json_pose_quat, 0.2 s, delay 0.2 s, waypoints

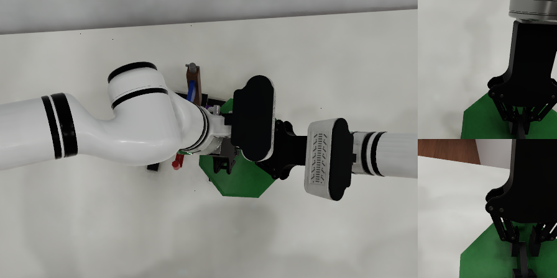R 332 -93 241, 29 69 -66, 96 -17 24, 8. L 334 -60 263, 19 -26 -95, -96 16 -24, 17. Camera 111 -3 1038, 29 -3 -96, -9 -100 0
{"right": {"position": [0.332, -0.093, 0.241], "rotation": [0.167, -0.665, -0.624, -0.374], "gripper": 0.008}, "left": {"position": [0.334, -0.060, 0.263], "rotation": [0.010, 0.625, -0.762, 0.166], "gripper": 0.017}}

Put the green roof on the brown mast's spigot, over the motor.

{"right": {"position": [0.332, -0.093, 0.242], "rotation": [0.168, -0.668, -0.622, -0.374], "gripper": 0.000}, "left": {"position": [0.327, -0.052, 0.293], "rotation": [0.010, 0.626, -0.762, 0.165], "gripper": 0.016}}
